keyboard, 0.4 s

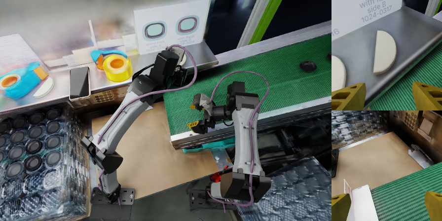R 92 610 349, -85 49 18, 21 0 98, 78. L 33 528 522, 33 46 83, 93 3 -38, 49. Camera 927, -1 85 52, 100 2 0

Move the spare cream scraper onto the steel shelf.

L> r1 s1
